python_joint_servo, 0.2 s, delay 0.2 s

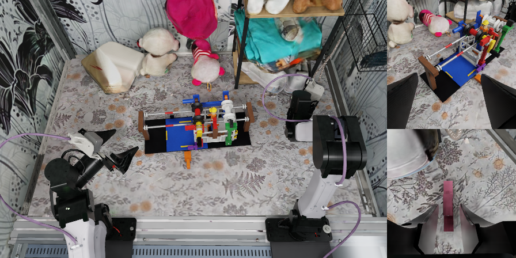R joints -3 107 43 35 25 14, 441 -389 42, 77 -46 -43, -51 -86 -1, 30. L joints 16 16 17 2 55 -3, 212 222 236, 79 -62 2, -62 -79 -1, 89. Camera -157 -10 963, 49 3 -87, 1 -100 -3
right.servo_j([-0.049, 1.874, 0.749, 0.616, 0.441, 0.247])
right.gripper.move(0.030)
left.servo_j([0.286, 0.277, 0.289, 0.029, 0.965, -0.056])
left.gripper.move(0.089)

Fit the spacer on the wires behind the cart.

right.servo_j([-0.049, 1.874, 0.754, 0.623, 0.441, 0.245])
right.gripper.move(0.027)
left.gripper.move(0.090)
